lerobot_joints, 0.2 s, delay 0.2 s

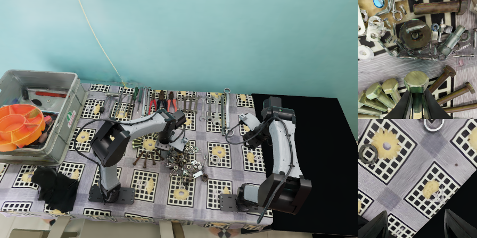R joints -8 75 71 -81 -7 -47, 224 -301 184, 12 11 -99, 63 -78 -1, 57. L joints -44 106 73 -62 0 60, 227 75 51, -5 5 -100, -97 22 6, 12. Camera -179 -10 977, 53 2 -85, 6 -100 1
{"right_j1.pos": -8.2, "right_j2.pos": 74.7, "right_j3.pos": 71.0, "right_j4.pos": -80.5, "right_j5.pos": -7.0, "right_j6.pos": -46.6, "right_grip.pos": 58, "left_j1.pos": -43.6, "left_j2.pos": 105.8, "left_j3.pos": 73.3, "left_j4.pos": -61.8, "left_j5.pos": -0.1, "left_j6.pos": 59.5, "left_grip.pos": 12}

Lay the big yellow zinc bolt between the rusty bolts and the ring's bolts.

{"right_j1.pos": -8.2, "right_j2.pos": 74.7, "right_j3.pos": 71.0, "right_j4.pos": -80.5, "right_j5.pos": -7.0, "right_j6.pos": -46.6, "right_grip.pos": 59, "left_j1.pos": -38.6, "left_j2.pos": 102.9, "left_j3.pos": 64.3, "left_j4.pos": -52.0, "left_j5.pos": -0.5, "left_j6.pos": 76.4, "left_grip.pos": 0}
